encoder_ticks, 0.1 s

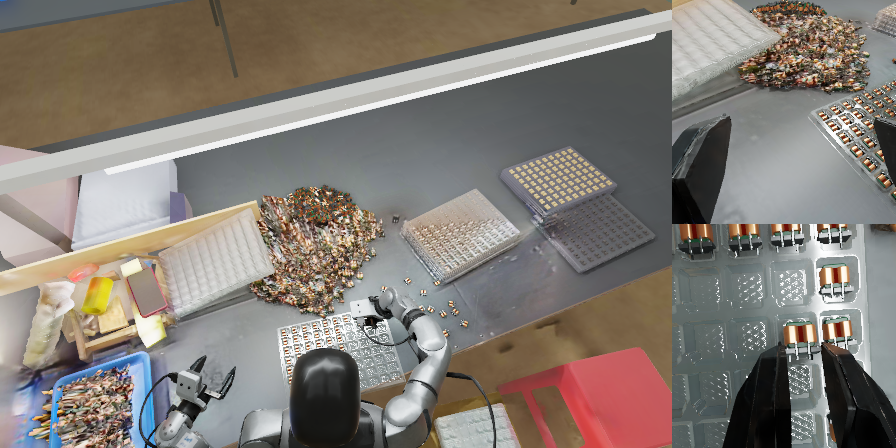R joints -72 -41 81 38 30 -1 57, 321 -88 33, -4 47 -88, 99 15 4, 18. L joints 17 18 76 -38 -23 48 -80, 159 285 182, 90 -35 -25, -34 -94 9, 80. Camera -87 -10 1133, 57 0 -82, -1 -100 -1
1226,1576,2968,2481,2390,2033,2696,18,2242,2254,2913,1613,1791,2590,1138,80

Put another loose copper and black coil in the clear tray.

1228,1575,2965,2469,2393,2039,2691,0,2242,2254,2913,1613,1791,2590,1138,80
